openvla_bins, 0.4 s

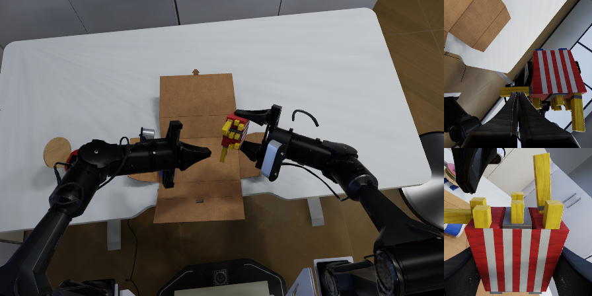R 34 -44 713, -91 -33 26, 19 -87 -45, 60. L -40 10 693, 86 -7 50, 18 -88 -44, 0. Camera 854, -1 -36 -93

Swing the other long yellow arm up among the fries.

128 128 128 128 128 128 51 135 129 161 128 128 128 0
